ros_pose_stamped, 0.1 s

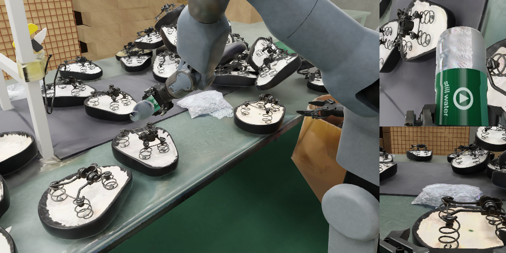R 366 -217 176, 96 13 -24, 14 -99 2, 103. L 642 317 224, 77 12 -63, -58 -28 -77, 55. Camera -161 756 661, 69 -53 -49, -61 -79 1
right_pose: {position: {x: 0.3665, y: -0.2172, z: 0.1757}, orientation: {x: -0.785, y: -0.062, z: -0.615, w: 0.037}}
right_gripper: {position: 0.1032}
left_pose: {position: {x: 0.6419, y: 0.3169, z: 0.2235}, orientation: {x: -0.735, y: 0.521, z: -0.311, w: 0.300}}
left_gripper: {position: 0.0552}

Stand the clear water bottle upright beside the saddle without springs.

left_pose: {position: {x: 0.6535, y: 0.3435, z: 0.2317}, orientation: {x: -0.710, y: 0.550, z: -0.297, w: 0.325}}
left_gripper: {position: 0.0143}
